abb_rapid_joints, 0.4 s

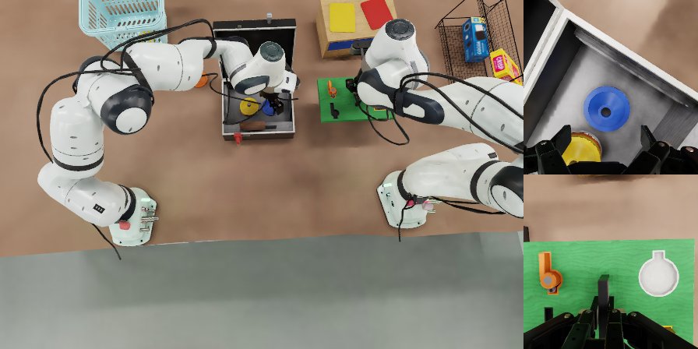R joints 13 -27 16 -157 9 132 23, 322 -348 192, 0 0 -100, -3 -100 0, 13. L joints -36 40 -25 -98 22 132 -11, 363 -34 60, -1 1 -100, -86 -51 0, 89. Camera -156 16 1217, 20 0 -98, -6 -100 -1
T_ROB_R: MoveAbsJ [13.3,-26.9,15.9,-157.2,9.1,132.3,23.4], vmax, fine, tool0;
T_ROB_R: g_MoveTo 13.4;
T_ROB_L: MoveAbsJ [-36.0,39.6,-24.8,-98.0,22.0,131.9,-11.2], vmax, fine, tool0;
T_ROB_L: g_MoveTo 89.4;

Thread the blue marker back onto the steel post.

T_ROB_R: g_MoveTo 0.2;
T_ROB_L: MoveAbsJ [-37.0,41.9,-24.1,-95.4,22.8,132.2,-11.4], vmax, fine, tool0;
